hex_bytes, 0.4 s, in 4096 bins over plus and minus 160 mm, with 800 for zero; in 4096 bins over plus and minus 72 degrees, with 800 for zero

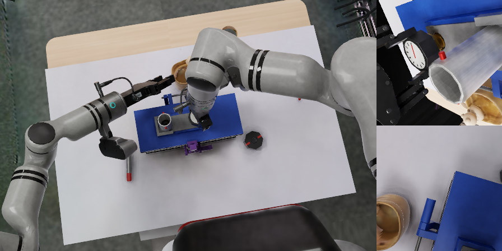R 21 829 174, -3 100 -4, 47 -2 -88, 42. L -61 828 261, 67 50 54, -68 71 18, 40. Camera 984, 0 98 18, 100 0 0

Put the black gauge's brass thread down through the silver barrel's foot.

8007FD80F7FD7FBB46FFF800800800800800800653
